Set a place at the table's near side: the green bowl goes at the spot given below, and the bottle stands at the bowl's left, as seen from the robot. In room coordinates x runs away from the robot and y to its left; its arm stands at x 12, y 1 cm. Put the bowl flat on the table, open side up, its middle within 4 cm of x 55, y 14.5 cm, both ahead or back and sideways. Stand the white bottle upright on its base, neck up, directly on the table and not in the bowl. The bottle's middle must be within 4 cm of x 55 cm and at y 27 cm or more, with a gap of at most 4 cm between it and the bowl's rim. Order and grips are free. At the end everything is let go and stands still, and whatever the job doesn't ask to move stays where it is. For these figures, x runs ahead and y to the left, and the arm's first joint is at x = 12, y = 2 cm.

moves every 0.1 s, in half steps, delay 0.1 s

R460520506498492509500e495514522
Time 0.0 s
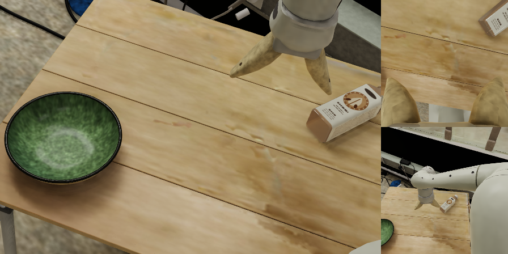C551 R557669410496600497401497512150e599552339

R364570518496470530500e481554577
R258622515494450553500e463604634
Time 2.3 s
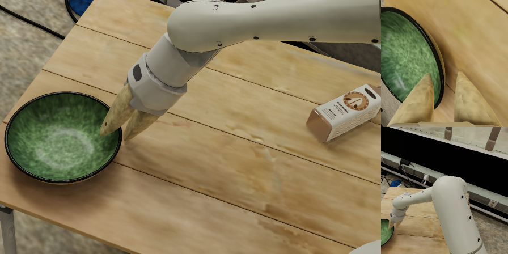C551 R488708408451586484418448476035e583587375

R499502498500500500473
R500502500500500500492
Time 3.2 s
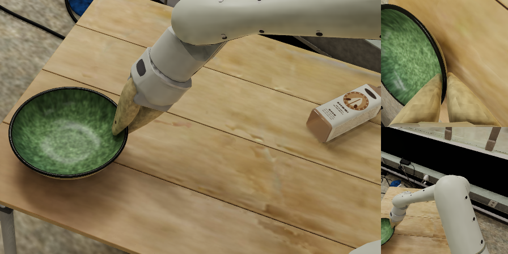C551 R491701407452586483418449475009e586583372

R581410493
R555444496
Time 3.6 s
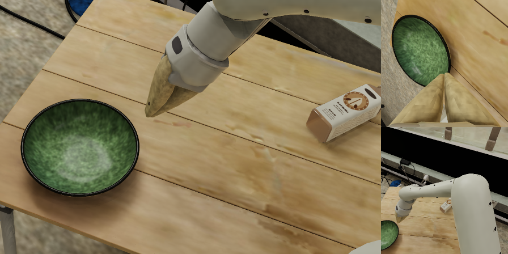C551 R503688406451586484418448476000e596575362

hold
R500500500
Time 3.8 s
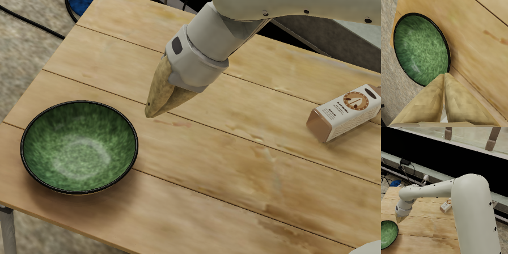C551 R503688406451586484418448476000e596575362

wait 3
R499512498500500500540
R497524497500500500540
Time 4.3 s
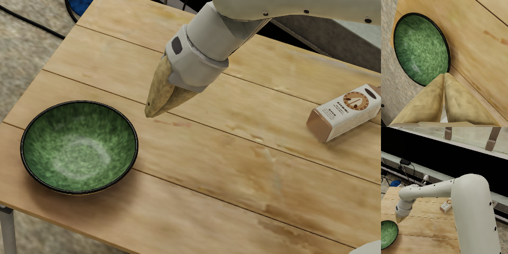C551 R502688406451586484418448475005e596576363

R498532494500500500531
R498532494498500501511
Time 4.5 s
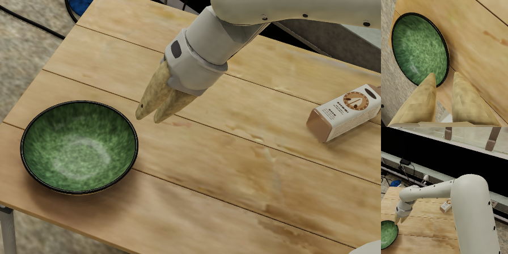C551 R502691406450585484418448475035e596577363

R498532494
R497526497
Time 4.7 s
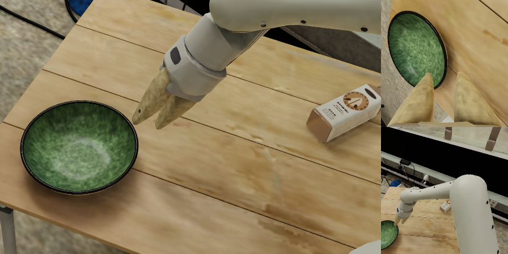C551 R502694405450585484418448476041e595578364

R493524496
R488522495
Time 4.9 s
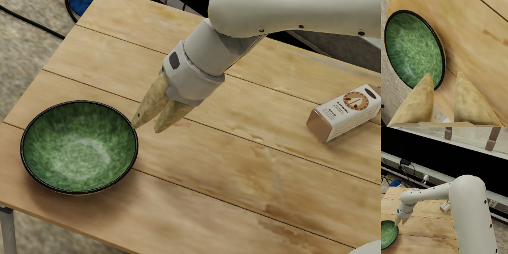C551 R502696405450585484418447476041e595580366

R488522493
R488522495
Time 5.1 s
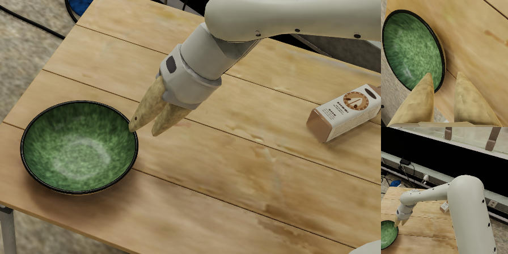C551 R500698405450585484418447476041e594581367

R491520496
R491518496
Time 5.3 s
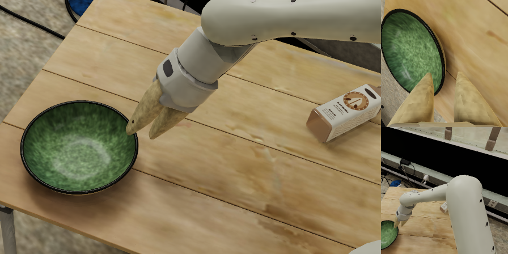C551 R499700405450585484418447476041e593581368

R493516496
R493514496
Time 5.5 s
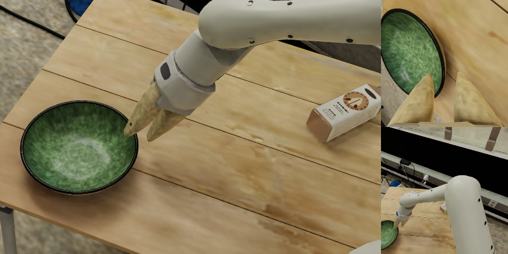C551 R499701404450585484418447476041e593582368

R495512495
R495512497
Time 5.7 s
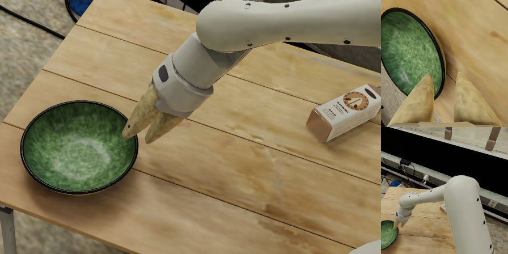C551 R498702404450585484418447476041e592583369

R495512497
R495510497
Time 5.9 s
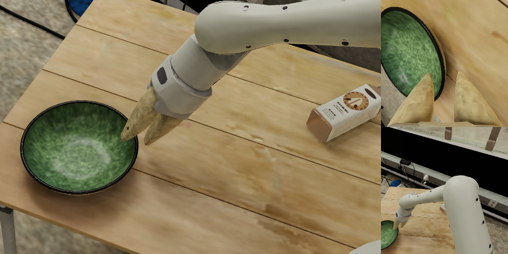C551 R498703404450585484418447476041e592583369

R495510497
R495510497
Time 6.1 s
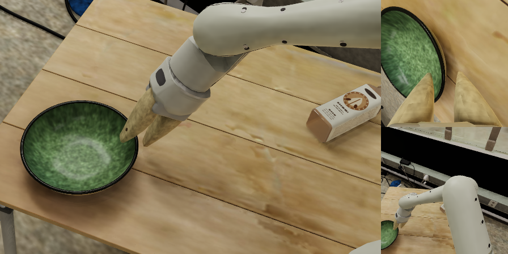C551 R497704404450585484418447476041e591584370

R495510497
R495510497
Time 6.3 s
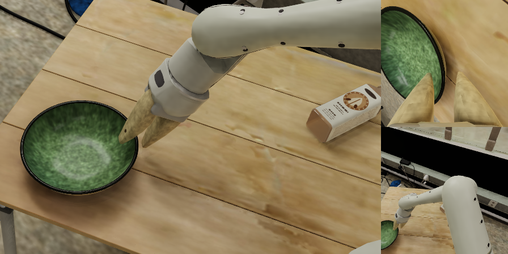C551 R497705404450585484418447476041e591584370

R497510497
R498506499
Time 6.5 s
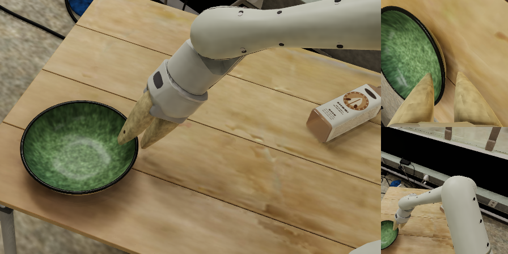C551 R496706404450585484418447476041e590584371

R498506499
R496508499
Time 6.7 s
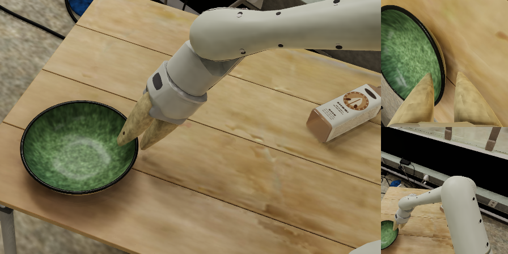C551 R496706403450585484418447476041e590585371

R496510499
R495508497
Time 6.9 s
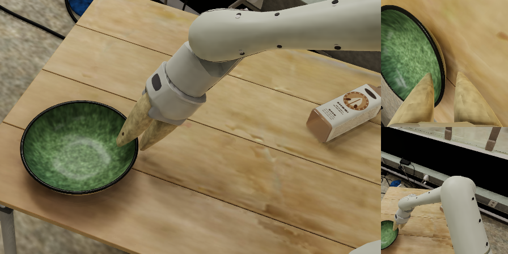C551 R496707403450585484418448476041e590585371

R498506499
R499504498499500498460
